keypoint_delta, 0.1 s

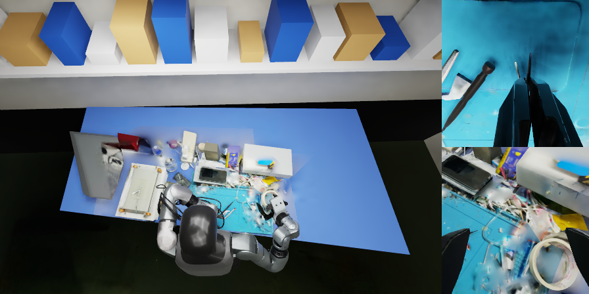R 227 953 161, -37 57 73, 90 5 42, 82. L -22 1135 122, 1 100 1, -99 1 16, 3. Camera 1157, 2 91 41, 100 -2 0

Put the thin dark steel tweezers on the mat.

L500504502503499497495500499
